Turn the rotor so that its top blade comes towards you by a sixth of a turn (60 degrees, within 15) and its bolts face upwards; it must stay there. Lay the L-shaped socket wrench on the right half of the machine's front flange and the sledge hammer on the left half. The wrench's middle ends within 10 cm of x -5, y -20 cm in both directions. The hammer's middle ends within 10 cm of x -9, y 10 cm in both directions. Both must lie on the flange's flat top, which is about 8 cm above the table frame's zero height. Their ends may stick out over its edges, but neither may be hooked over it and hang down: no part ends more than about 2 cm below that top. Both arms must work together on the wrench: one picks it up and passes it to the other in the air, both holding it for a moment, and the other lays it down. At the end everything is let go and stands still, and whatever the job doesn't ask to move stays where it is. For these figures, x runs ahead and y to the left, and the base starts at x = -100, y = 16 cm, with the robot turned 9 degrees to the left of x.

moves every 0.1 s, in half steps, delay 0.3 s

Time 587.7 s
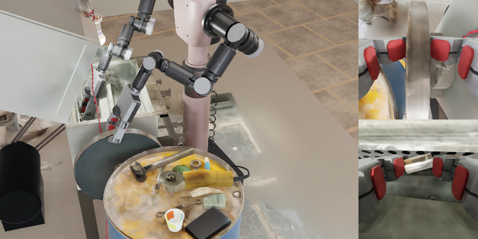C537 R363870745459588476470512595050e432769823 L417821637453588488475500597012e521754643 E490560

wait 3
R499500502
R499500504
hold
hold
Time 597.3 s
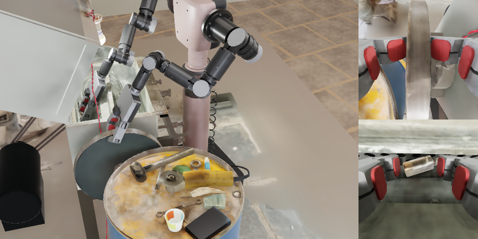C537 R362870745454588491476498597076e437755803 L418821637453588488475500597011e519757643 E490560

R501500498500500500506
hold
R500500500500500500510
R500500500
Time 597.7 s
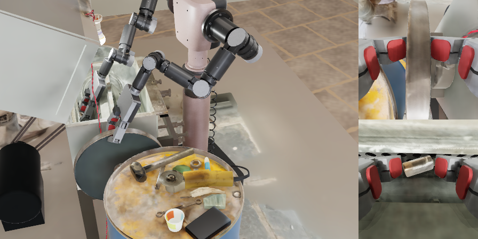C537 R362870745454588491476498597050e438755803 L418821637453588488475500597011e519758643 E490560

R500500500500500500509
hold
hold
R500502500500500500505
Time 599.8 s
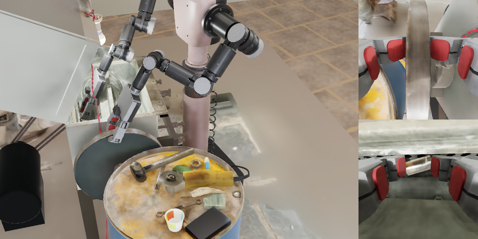C537 R363868743456588481476509597048e434765817 L418821637454588488475500597012e521754643 E490560

R501498503498496499523
R502494505496494499523
R502496507496494499506
R501496504496492499500
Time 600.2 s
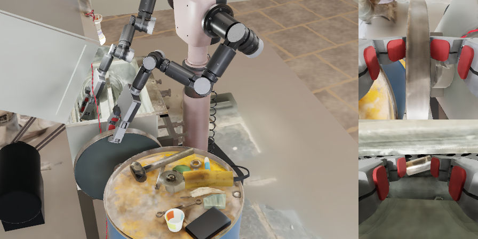C537 R363868743456588481475509596056e434765817 L418821637454588488475500597012e521755643 E490560

R500498506496492499500
R502496507494494498500
R506490515
R507482517
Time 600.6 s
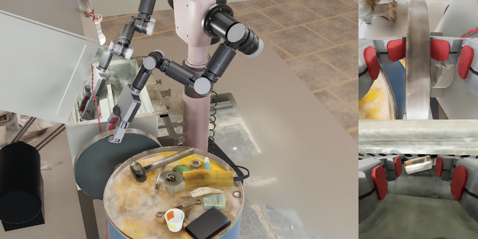C537 R364866744458587476470512595070e433770824 L418821637454588488475500597012e521755643 E490560

R507482517501498498500
R507482517
R507482517
R509482518499500497500
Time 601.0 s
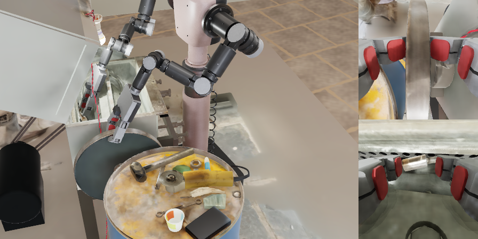C537 R365863748460587473468514594070e432774830 L418821637454588488475500597012e521755643 E490560

R509482518
R507480517
R503490510
hold
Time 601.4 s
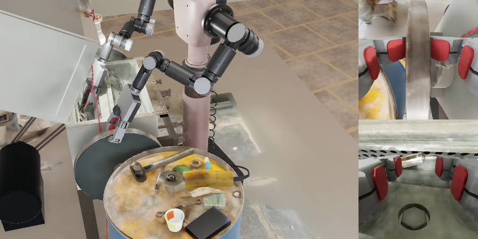C537 R367859752461588473468515594070e432776834 L418821637454588488475500597012e521755643 E490560

hold
hold
R497504509502500501472
R491506520506502500472
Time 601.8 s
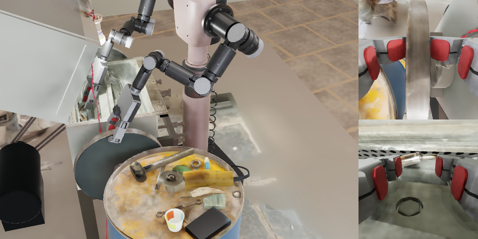C537 R367857753461588473468515594070e432776836 L418821637454588488475500597012e521755643 E490560

R492506516
R490502516504500501500
R492504518506502500500
R492506516506502500500
R491504514504500501500
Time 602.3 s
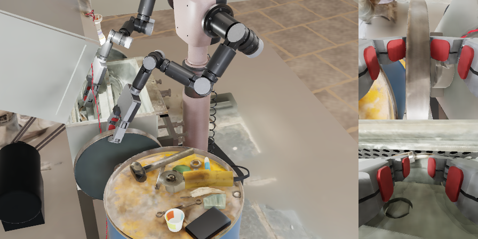C537 R366858757461589476469512594041e431776836 L418821637454588488475500597012e521755643 E490560

R491504514504502501500
R494504513504502499500
R494502513504502499500
R496500505
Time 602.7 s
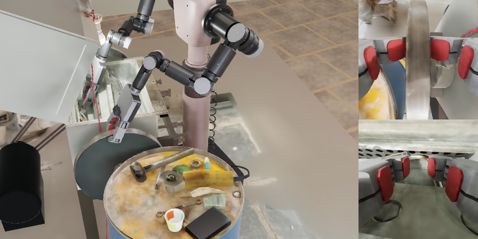C537 R364859761460589480470508595041e430775836 L418821637454588488475500597012e521755643 E490560

R497504503502500501493
R496508507504500501493
R496508507
R495506502503500499500
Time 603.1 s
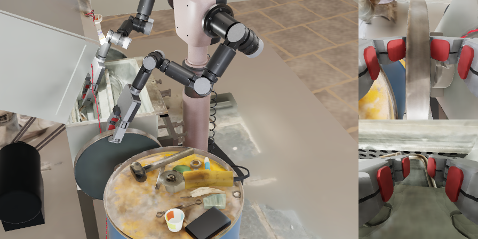C537 R363859763460590483471505596037e430774835 L418821637454588488475500597012e521755643 E490560

R494504504
R497502503502500501500
R497504503
R497506503502500501500
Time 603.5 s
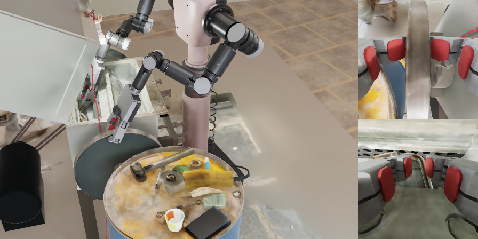C537 R362861765460590485471503596032e429774834 L418821637454588488475500597012e521755643 E490560

R497504503
R497504503502500501500
hold
R500504500503500499500
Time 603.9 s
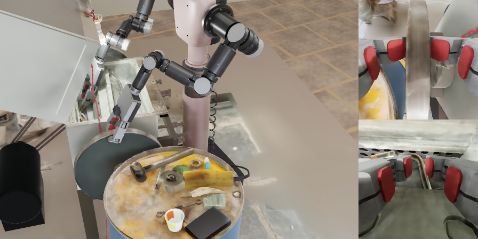C537 R361862765460591486471502596032e429773834 L418821637454588488475500597012e521755643 E490560

R497504501
R497502501
R499502504
R497504503502502501500
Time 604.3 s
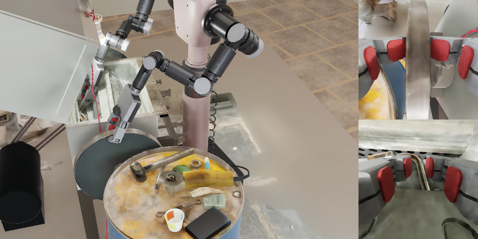C537 R361862766460591488471500596032e429773833 L418821637454588488475500597012e521755643 E490560

R497504501
R499504502
R497504501
R497502501502500501500
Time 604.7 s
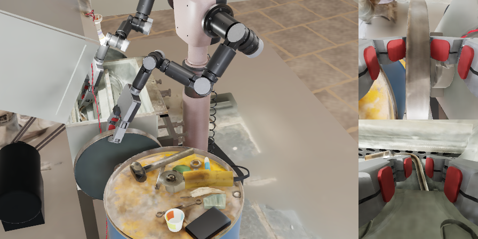C537 R360863767460591489472499596032e429772833 L418821637454588488475500597012e521755643 E490560

hold
hold
hold
hold
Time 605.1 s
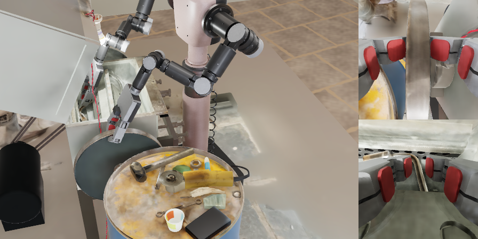C537 R360863767459591490472499596032e429772832 L418821637454588488475500597012e521755643 E490560

R498504499
R496508499
R499508497
R499506497
R499506497
R498506499
